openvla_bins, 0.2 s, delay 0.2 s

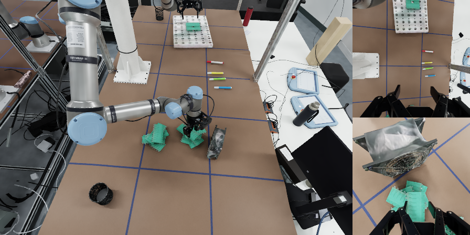R 96 91 1075, 2 68 73, -69 54 -48, 66. L 87 -615 1121, 11 62 78, 99 0 -14, 88. Camera 1004, 1 -58 -82

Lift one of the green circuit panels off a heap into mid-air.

128 130 130 128 128 128 191 128 128 128 128 128 128 255
